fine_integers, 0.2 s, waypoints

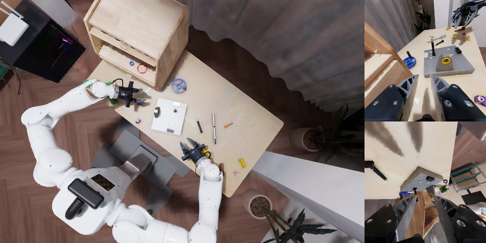R 391 -190 132, 23 79 -57, -88 42 24, 40. L 461 154 125, 42 -72 -55, -90 -38 -19, 25. Camera 429 -148 1280, 4 3 -100, 58 -81 0
39107,-19007,13187,-11138,20380,8658,3997,46098,15350,12495,19912,-14691,12256,2490

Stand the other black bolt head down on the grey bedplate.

41429,-18972,12328,-11749,21697,7504,4038,46093,15326,12498,19912,-14689,12251,2588
